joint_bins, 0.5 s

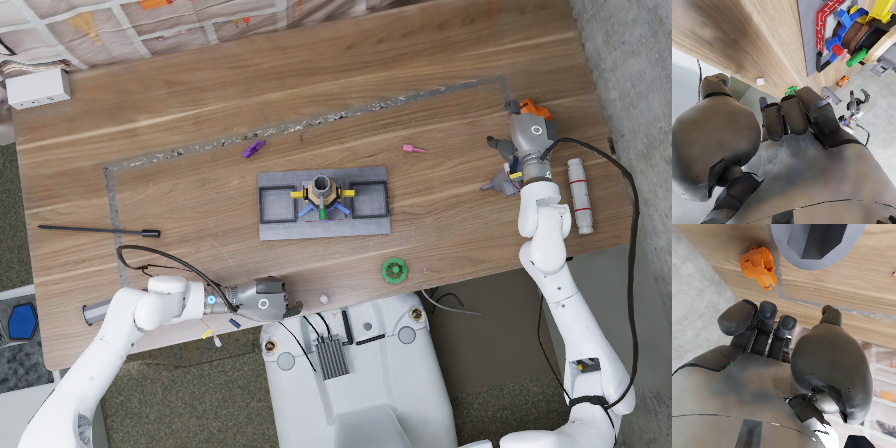R joints -56 -48 -4 -105 -43 -27 23, 631 -436 148, 40 1 -92, -73 61 -31, 64, tips -59 -122 241, -56 -200 240, -11 -127 172, 11 -127 167, 23 -134 139. L joints -25 71 109 -106 77 -43 41, 347 133 98, 25 -21 -94, 0 -98 22, 54, tips -79 133 220, -78 200 222, -32 148 127, -13 151 125, 2 166 111. Camera 290 20 1384, 16 -3 -99, -21 -98 0

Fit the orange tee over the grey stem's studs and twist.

168 140 118 173 137 112 151 176 128 128 128 128 128 128 128 128 128 128 128 128 128 128 128 128 128 128 128 128 128 128 152 128 128 128 128 128 128 128 128 128 128 128 128 128 128 128
